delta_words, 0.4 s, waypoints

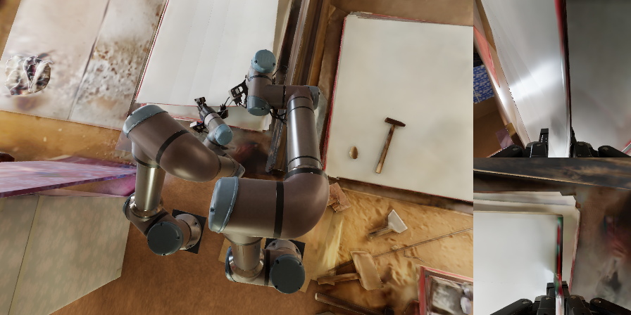R -59 921 434, -25 97 2, -12 -1 -99, 9. L -307 993 475, -53 46 71, -7 82 -57, 22. Camera 1136, -11 98 19, 99 11 0

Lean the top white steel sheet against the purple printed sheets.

R right 0 close 9 L left 3 up 34 away 1 close 22
